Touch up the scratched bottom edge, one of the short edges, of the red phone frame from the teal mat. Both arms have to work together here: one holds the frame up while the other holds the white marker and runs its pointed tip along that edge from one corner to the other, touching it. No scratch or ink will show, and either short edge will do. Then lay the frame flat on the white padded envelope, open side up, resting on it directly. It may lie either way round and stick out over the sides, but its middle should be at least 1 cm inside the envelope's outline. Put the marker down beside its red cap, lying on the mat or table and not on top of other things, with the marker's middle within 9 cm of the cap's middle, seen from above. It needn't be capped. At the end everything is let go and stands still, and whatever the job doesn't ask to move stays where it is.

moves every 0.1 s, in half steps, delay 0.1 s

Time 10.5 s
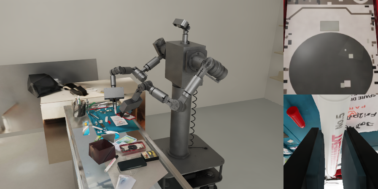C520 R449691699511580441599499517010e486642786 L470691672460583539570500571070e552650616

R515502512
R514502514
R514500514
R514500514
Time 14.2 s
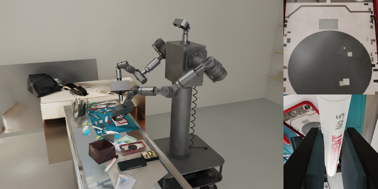C520 R459686725511580441598499518010e489653810 L456709695465582545579500562079e539636641

hold
hold
hold
hold
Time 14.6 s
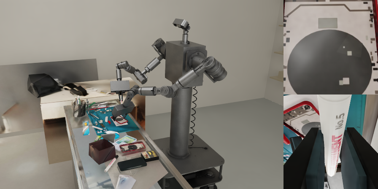C520 R459686725511580441598499518010e489653810 L456709695465582545579500561082e539636641

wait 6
L503482497
L507464494
R496500482500500504491 L517452478
R493500463499498508491 L527446461
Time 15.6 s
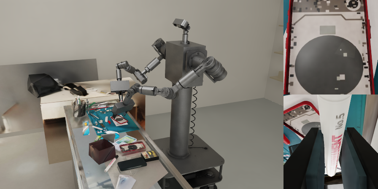C520 R458685724511580441598500518010e489653810 L457703694465582546579500561082e540638636

R492502441497496514491 L542450439
R488504425496496516491 L554452424
R486508405496496518491 L561462416
R482512393494496521491 L565470413e556538429
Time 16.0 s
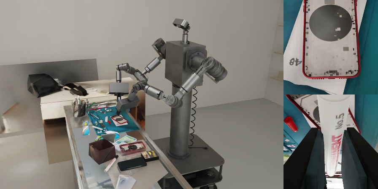C520 R455686711503579439598511519010e489651801 L467692681465582545579500561082e547644619

R485520392495494524491 L565476411e561538435
R485526392495494524491 L566480414
R485532403496496522491 L564486415
R487538414497496520491 L561490416
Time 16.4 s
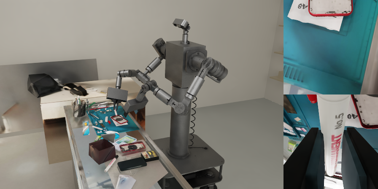C520 R450691688491576436593529522010e492648786 L481687662465582546579500561082e559650603

R494544431498496512491 L556492425
R496548447 L549496431
R496548471 L541500443
R500540483 L535500453
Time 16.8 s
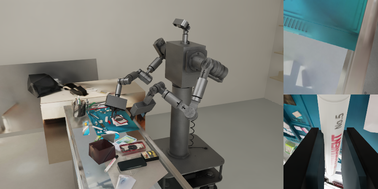C520 R448701674486574435590537523010e496643773 L493685647465582545579500561082e571651591

R499532491 L529500464
R501524496 L522500470
R501512496e497492497 L512500485
R500506500 L501502496
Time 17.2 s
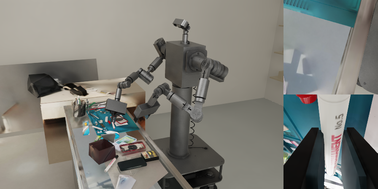C520 R448708672487574435590536523010e498639767 L498685640465582545579500561082e577650585

R499504502
hold
hold
hold
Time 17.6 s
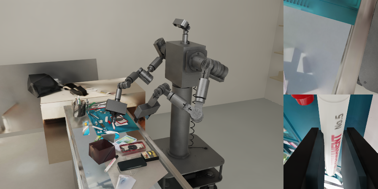C520 R448708672487575435590536523010e497639767 L498685639465582545579500561082e578650585

hold
R500500500499500502514
R500500500499500502510
hold
hold
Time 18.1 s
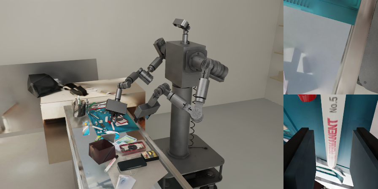C520 R448708672486574434590537523021e497639767 L498685639465582545579500561082e578650585

hold
hold
R502490507
R502480511
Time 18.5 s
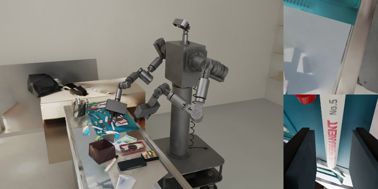C520 R448707672486574434590537523021e497640768 L498685639465582545579500561082e578650585

R502470522500500500520
R504460529500500500520
R506454534500500500528
R506456541500500500521e471512560
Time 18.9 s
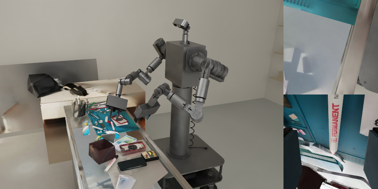C520 R449700677486574435590537523047e493644778 L498685639465582545579500561082e578650585

R504462536499500502528e473506554
R502470535499500502521
R505476527500500500508
R502484522
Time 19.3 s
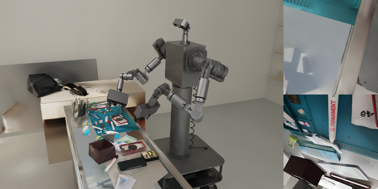C520 R451692685486574435590538524081e489646788 L498685639465582545579500561082e578650585

R501490509
hold
hold
hold
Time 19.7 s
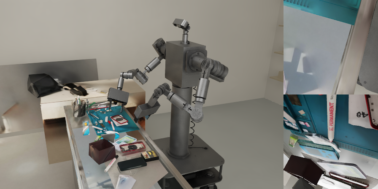C520 R451691687486575435590537524081e488646790 L498685639465582545579500561082e578650585

hold
hold
hold
hold
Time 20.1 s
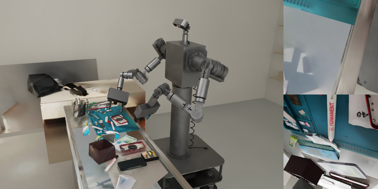C520 R451691687486575435590537524081e488646790 L498685639465582545579500561082e578650585

hold
hold
hold
hold
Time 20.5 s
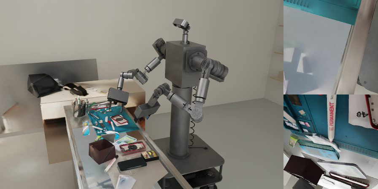C520 R451691687486575435590537524081e488646790 L498685639465582545579500561082e578650585

hold
hold
hold
hold
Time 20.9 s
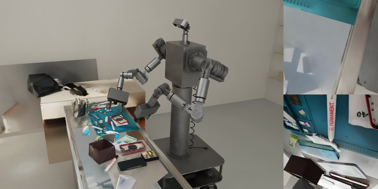C520 R451691687486575435590537524081e488646790 L498685639465582545579500561082e578650585

done
